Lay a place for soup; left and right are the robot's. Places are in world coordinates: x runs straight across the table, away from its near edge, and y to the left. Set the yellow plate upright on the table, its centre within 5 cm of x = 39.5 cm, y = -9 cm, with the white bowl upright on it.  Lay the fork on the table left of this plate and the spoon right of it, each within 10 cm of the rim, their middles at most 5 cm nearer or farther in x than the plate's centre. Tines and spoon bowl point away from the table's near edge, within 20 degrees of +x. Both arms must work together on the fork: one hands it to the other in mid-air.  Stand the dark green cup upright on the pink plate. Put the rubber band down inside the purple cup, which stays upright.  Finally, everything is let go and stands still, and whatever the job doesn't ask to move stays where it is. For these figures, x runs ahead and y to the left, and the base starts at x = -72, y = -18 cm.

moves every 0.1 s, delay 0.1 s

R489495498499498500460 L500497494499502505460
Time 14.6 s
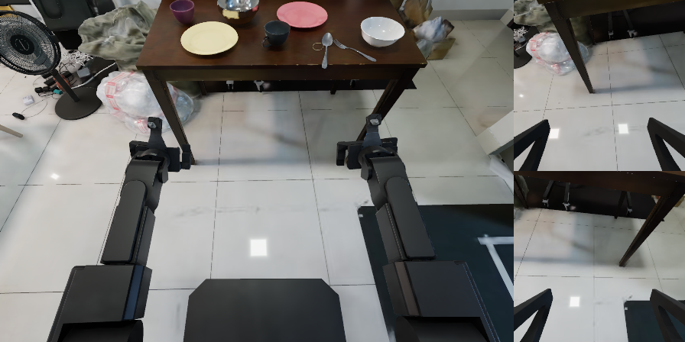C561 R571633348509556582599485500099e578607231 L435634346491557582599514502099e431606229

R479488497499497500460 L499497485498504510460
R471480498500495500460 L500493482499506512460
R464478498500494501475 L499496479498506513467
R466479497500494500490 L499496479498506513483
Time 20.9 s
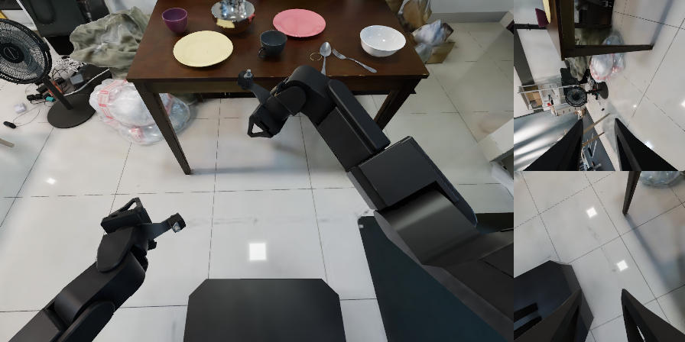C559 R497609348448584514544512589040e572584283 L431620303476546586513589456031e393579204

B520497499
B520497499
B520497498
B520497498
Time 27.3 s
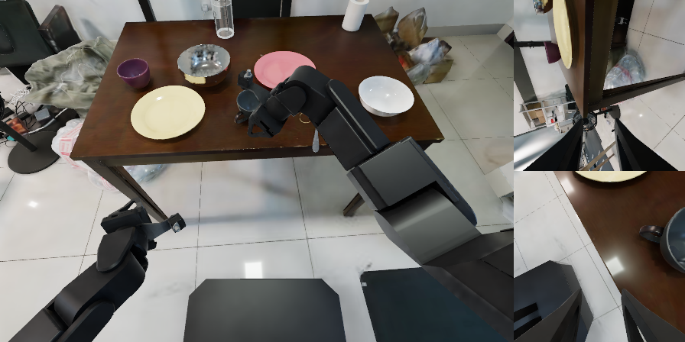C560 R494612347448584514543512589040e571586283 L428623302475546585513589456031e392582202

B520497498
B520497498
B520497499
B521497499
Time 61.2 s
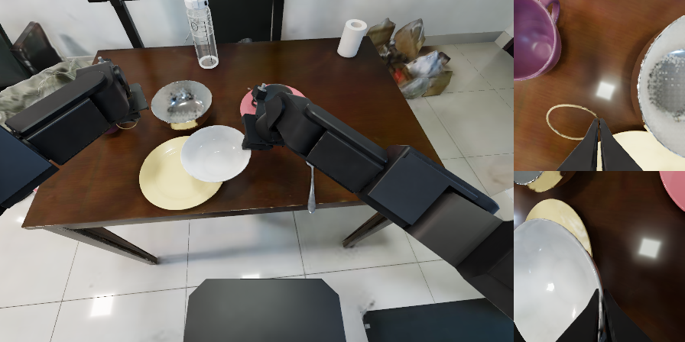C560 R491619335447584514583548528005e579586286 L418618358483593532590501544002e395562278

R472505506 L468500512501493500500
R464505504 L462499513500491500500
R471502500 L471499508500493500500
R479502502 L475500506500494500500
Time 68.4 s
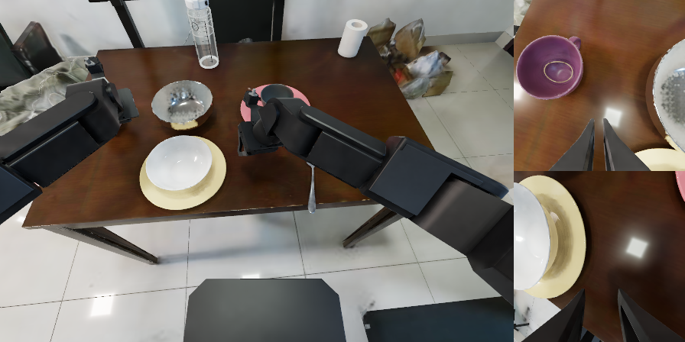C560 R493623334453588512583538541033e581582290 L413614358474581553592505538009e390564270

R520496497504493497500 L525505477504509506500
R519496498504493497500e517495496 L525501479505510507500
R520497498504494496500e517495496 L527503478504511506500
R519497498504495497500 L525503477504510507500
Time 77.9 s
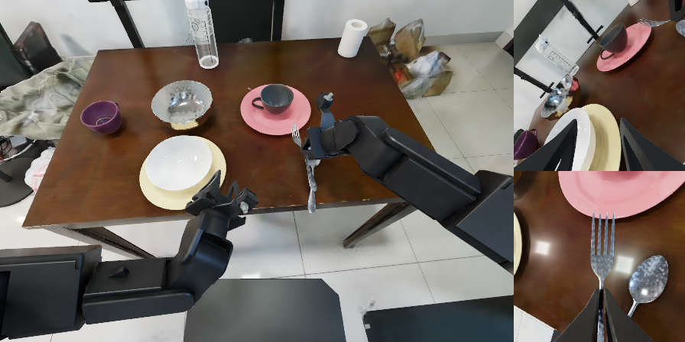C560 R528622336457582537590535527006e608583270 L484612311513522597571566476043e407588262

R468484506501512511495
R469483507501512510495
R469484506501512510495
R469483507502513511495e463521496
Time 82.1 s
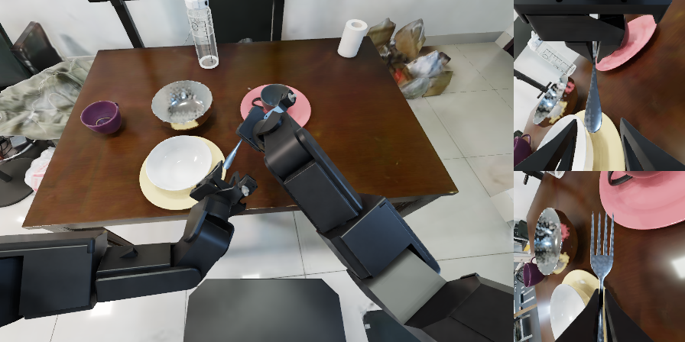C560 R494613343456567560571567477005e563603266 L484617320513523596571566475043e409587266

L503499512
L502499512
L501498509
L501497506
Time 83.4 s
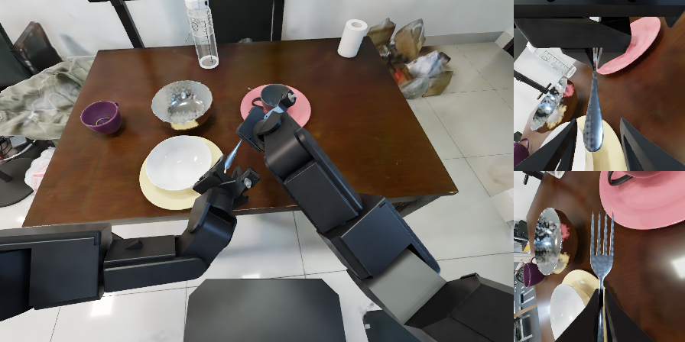C560 R494613343456567560571567477005e563603266 L485617324513523597571566475043e410586269

hold
hold
L500500500500499500460
L500500500500499500460
L500500499500500500471
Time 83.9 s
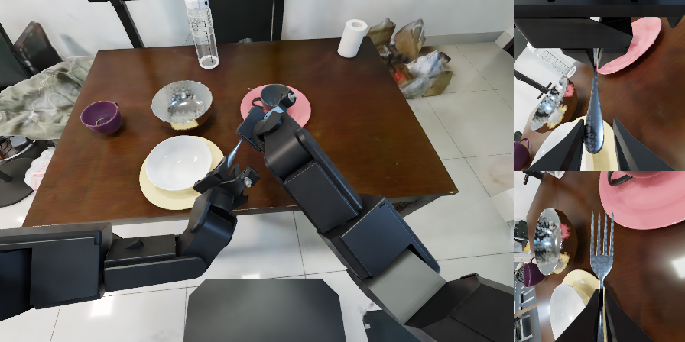C560 R494613343456567560571567477005e563603266 L485617324512523597571566476023e410586269

L500500499500500500483
L500500499500500500483
L500500499500500500483
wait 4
R500501500500500500531
R500501500500500500531
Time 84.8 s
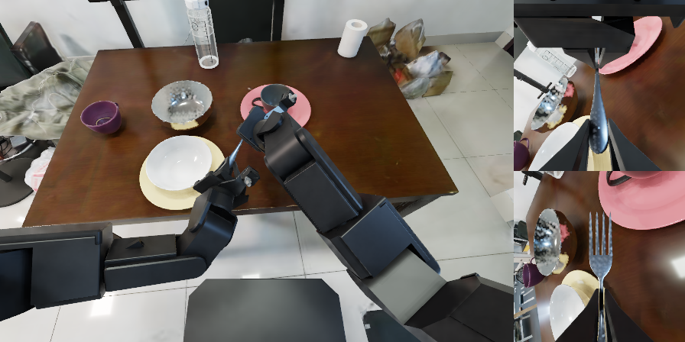C560 R494613343456567560570567476008e563603266 L485617324512523597571566476018e410586269

R500500500500500500524
R500499500500500500506
hold
hold
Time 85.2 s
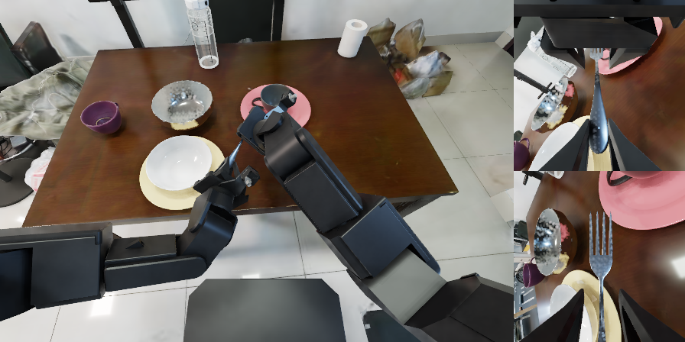C560 R494613343456567560570567476035e563603266 L485617324512522597571566476018e410586269

hold
R504496500 L491507498
R509491499 L483513496
R513487500 L470514495497497499490
R514483502 L464511491495495498490
R514485501502499498500 L466502491496495495490
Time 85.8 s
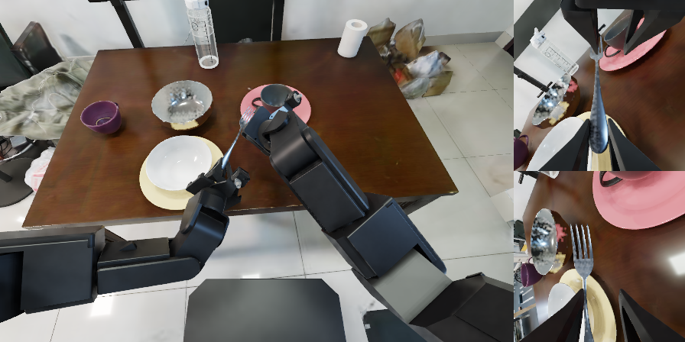C560 R497612342457569558571566475035e566602267 L479618324511521597573564477018e407585267

R516490498501498496500 L472495491496496493490
R518496497500497493500 L467492492496494492490
R517502495499495491500 L461492491496493491490
R516504494499494490500 L460493490496493491490e472486475
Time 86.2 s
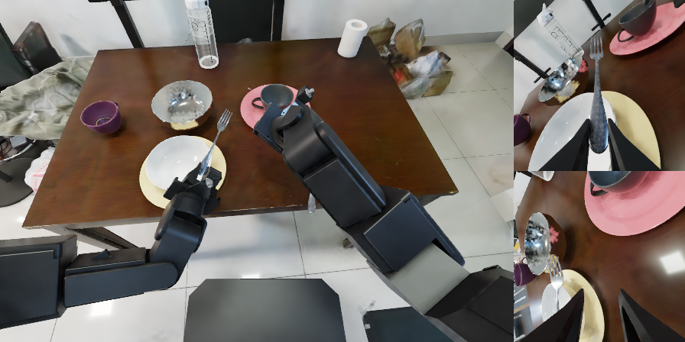C560 R504612341460573556575561475035e572600270 L467617321507526596581555479018e399581262

R511500497500497494500 L475495493497496495490e482492481
R510500496500497494500 L475497493497495494490
R511503493498496493500 L470498493497494490490
R518505494499495491500 L458497490496492491490
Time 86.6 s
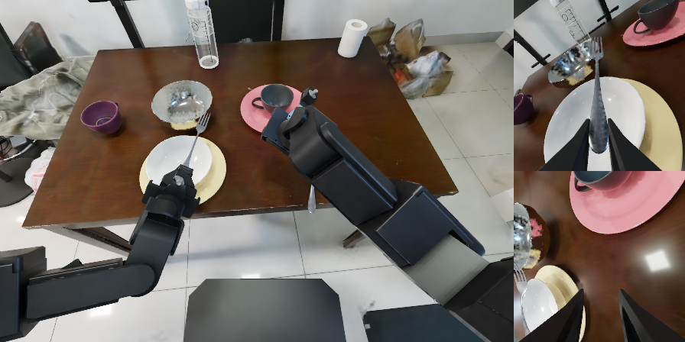C560 R509614339465579551582552476035e578597273 L457617318504529596588544483018e392578255

R513502498500497494500 L471497493497495496490
R510502495500497495500 L475497495498495494490
R511503493499496494500 L471501494497494490490
R518505492498495491500 L459504490496492491490
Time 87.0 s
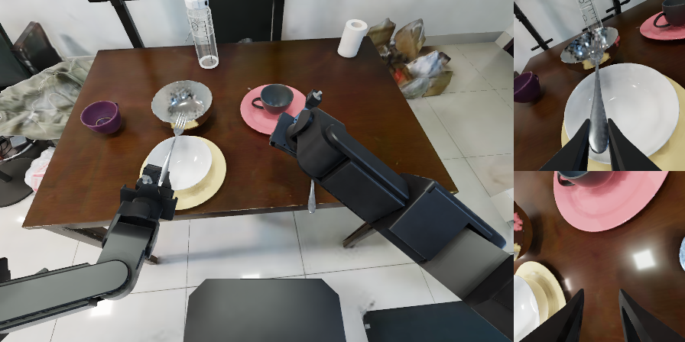C560 R515617337470583547587544478035e584593275 L446617316500534594594533488018e386573248

R514502497500497494500 L471500494498495496490
R508499497500497495500e506497501 L479500497499496496490
R507502493498496494500e505497501 L479504496498496493490
R508505491498495494500 L469509493496494493490
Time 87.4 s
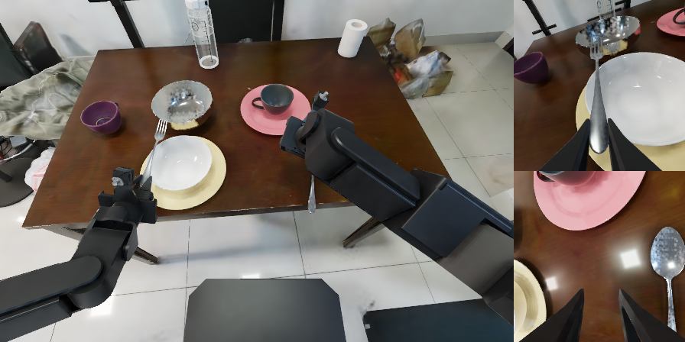C560 R521619335476587544592535480035e589590276 L436619314498537593597522493018e381568240

R513507491498496492500 L467510494496493494490
R517503495499497492500 L469510497497493495490
R512502494499495493500 L469514496497493494490
R512503493498495493500 L468517496497493495490e495493481
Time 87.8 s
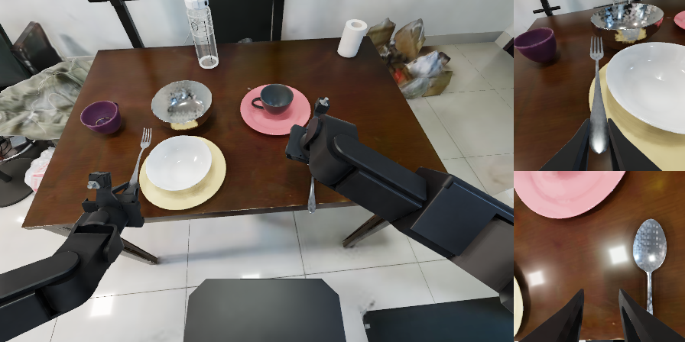C560 R526622332483591539595525484035e593587278 L427623312496542591600510500018e378565234

R513503493498496493500 L468518496496494496490
R508499497500498495500e505496501 L477512497497495497490
R506500497500497496500e504498499 L481510498498496499490
R504503494498497497500 L484511499498496497490
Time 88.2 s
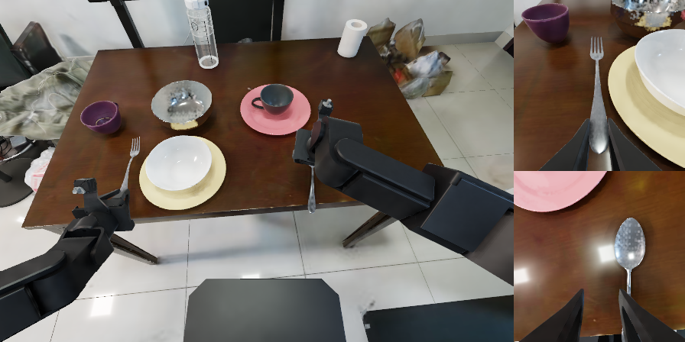C560 R530623331489592537598517487035e596584279 L420629310494546589600502506018e377564229

R507504494498498497500 L483514498498496498490
R507503495499498497500 L486511498499497499490
R505500497500499497500 L490510498
R504500497500498497500 L494510498
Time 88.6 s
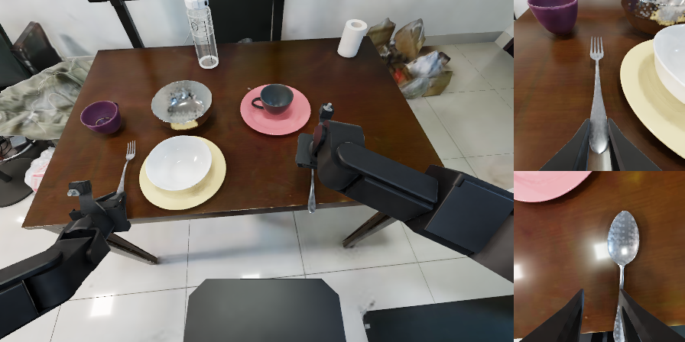C560 R533625328492594534598513488035e597583279 L416633310493547588600500508018e377564228

R504499498500497498500 L496511498
R505500497500498498500 L497511498
R505500497499498498500 L496511498
R502499497499498498500 L496510498
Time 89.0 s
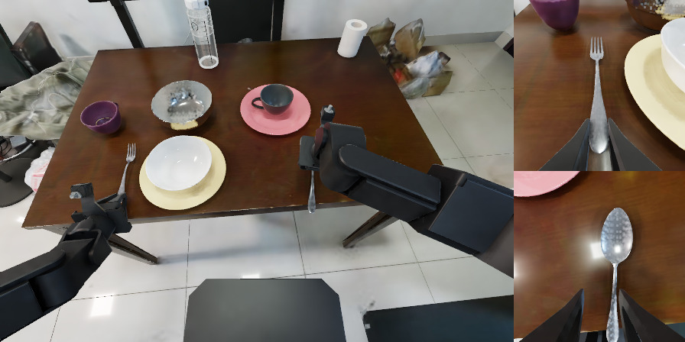C560 R535626327494594532599510489035e599582279 L415635310493547588600499509018e377565228

R502497499 L497507498
R501498500 L498504498
R500498499 L499503498
R500498499 L499502498
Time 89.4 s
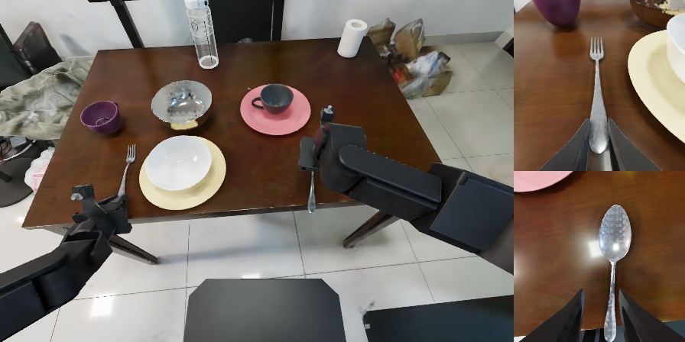C560 R535626327495595531599508490035e599581280 L414637310492547588600500509018e378566228

R500498499 L499503498
R500498499 L500502499
R500498500 L500502499
hold
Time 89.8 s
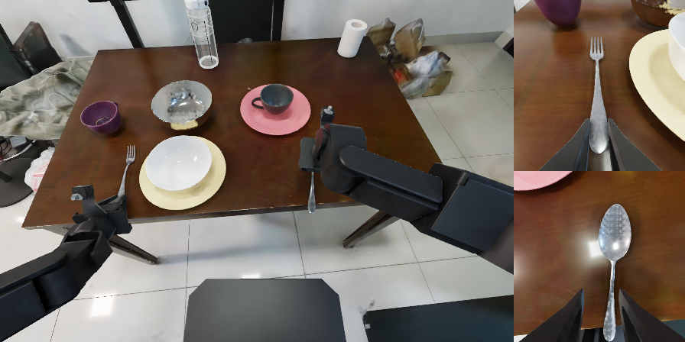C560 R535626327495595532599508491035e599581280 L414637310492547588600499510018e378566228

hold
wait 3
R500500500500500500493 L500500499499500500519
R500500500500500500493 L500500499499500500519
R500500500500500500495 L500500500500500500516
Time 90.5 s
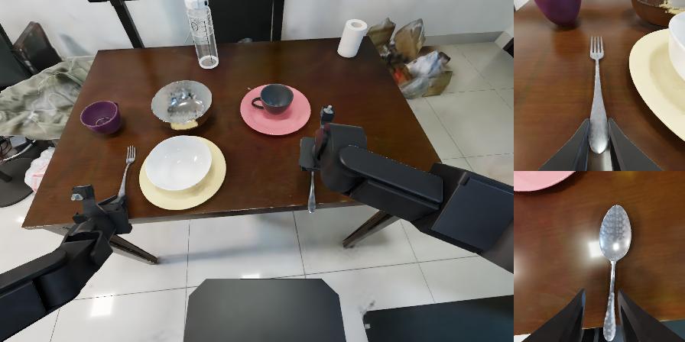C560 R535626327495595532599508491031e599581280 L414637310492548588600499510026e378566228

hold
hold
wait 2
R503507500501500498500 L501491492
R506514501502500495500 L502484484
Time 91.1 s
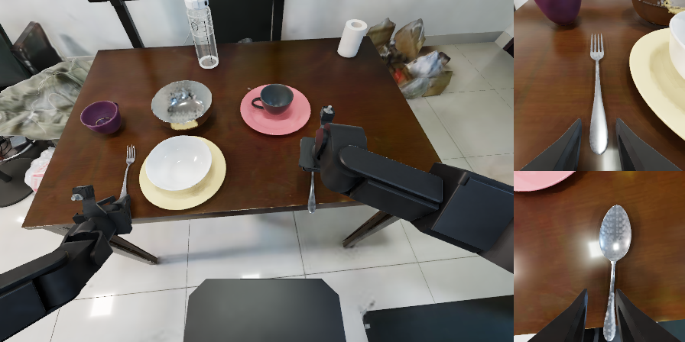C560 R535625327495594533599508491028e599581280 L414637310491548587599500510034e377565227

R509521499501501494500 L504477480
R510525499500502493500 L502471485
R508525499498502495500 L502469490
R503522499498501498500 L503473493
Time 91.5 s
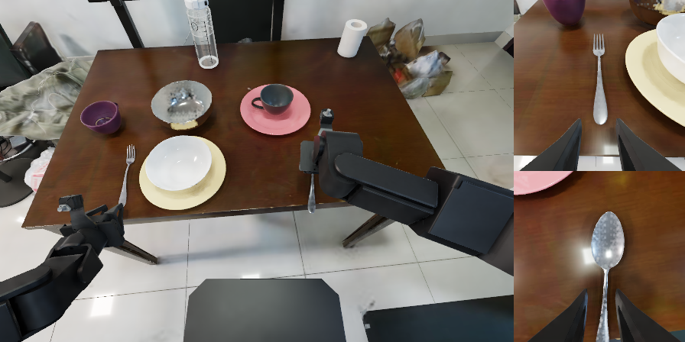C560 R538629328501593537600502492028e599582279 L414632301491549587599500511034e375560224

R501517500 L502476497
R499516498497502501500 L501480498
R498512501497502501500 L501483498
R498511500497502501500 L501485499
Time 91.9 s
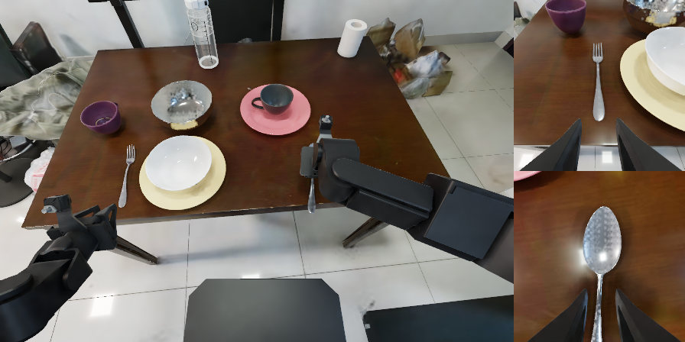C560 R539634329503593537600500492028e599584278 L415625299491549587599499510034e373555223

R498510500 L500486500
R498510500498502501500 L499487500
R498511499 L499487499
R497511499498502501500 L500487499
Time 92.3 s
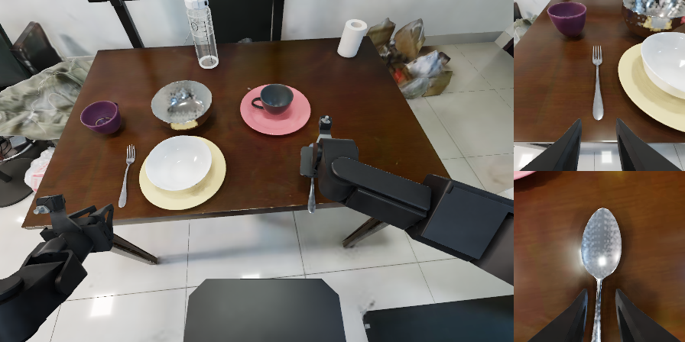C560 R539635330503593538600500492028e598584277 L415622297491549587599499510034e372553223

R497509498497502501500 L500490501
R497508498497502501500 L500493503
R497506499e494507495 L499494503
R497506499e494507495 L499494503
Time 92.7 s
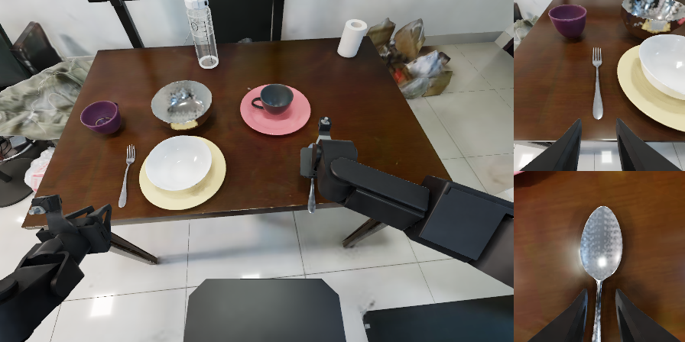C560 R539636330503593537600500492028e598585277 L416620297492549587599499510034e371552223

R497506498 L499495503
R498507498 L499495503
R498505498 L499496502
R500503499 L499497502
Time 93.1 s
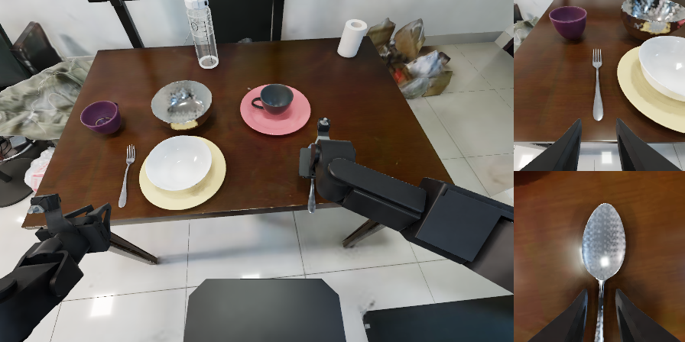C560 R539637329503593536600500491028e597586276 L415620297492548587600499510034e371551223

L499498501
hold
hold
hold
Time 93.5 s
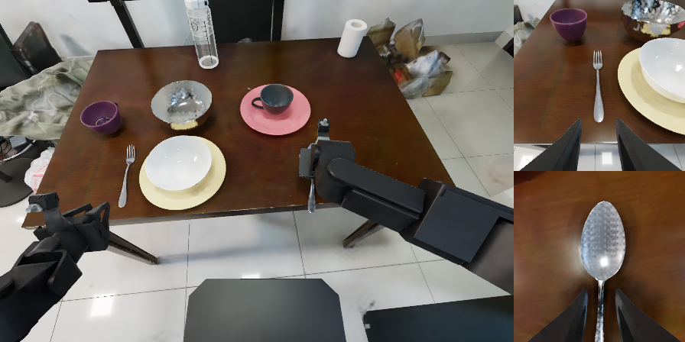C560 R539638329503593535600500490028e597587276 L415619297492548587600499510034e371551223

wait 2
R500500500500500500472
R500500500500500500472
R500500500500500500486
hold
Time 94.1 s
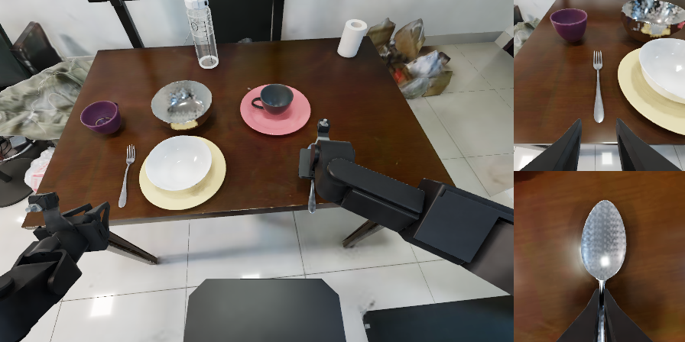C560 R539638329503593535600500490004e597587276 L415619297492548587600499510034e371551223

hold
hold
R497489501
R495478501
R483476506502497500496
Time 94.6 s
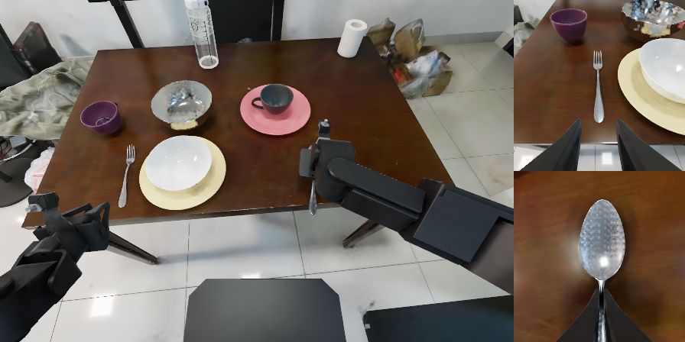C560 R539637328504595532599500488004e596586277 L415619297492548587600499510034e371551223

R473476510504493501496
R463484509503492501496
R460489508502493500496
R460491510501494500496
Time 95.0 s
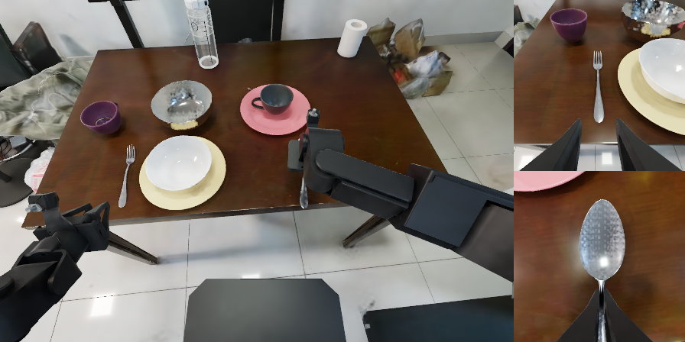C560 R529631331501594534600501494004e591584283 L415619297492548587600499510034e371551223

R477494509502496499496
R480497509502496498496
R475500509501495498496
R463497511501494499496
